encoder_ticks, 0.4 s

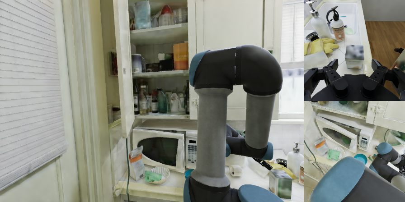R joints -243 -80 138 -169 -136 61, 157 -412 156, -53 -55 -65, -72 70 1, 82. Camera -157 427 554, 85 -52 -9, -52 -85 -3
-722,1136,3613,130,498,2746,82

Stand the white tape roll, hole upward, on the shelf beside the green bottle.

-767,1138,3604,168,627,2679,82
